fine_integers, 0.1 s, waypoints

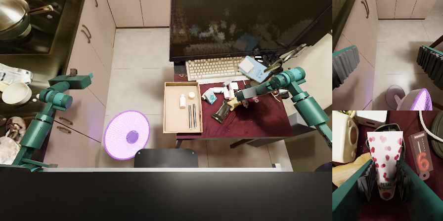R 463 -441 43, 27 -6 -96, 22 -97 13, 28. L 559 452 113, 76 -1 -65, -1 -100 1, 80. Base. Camera 59 -2 842, 37 0 -93, 0 -100 0
46274,-44086,4333,29965,3600,4054,2848,55920,45222,11330,28460,-40,13032,7997,0,0,0

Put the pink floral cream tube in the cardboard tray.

46275,-43086,9333,29951,3539,4150,2426,55928,45241,11394,28449,-65,13062,7995,-1,-6,-7
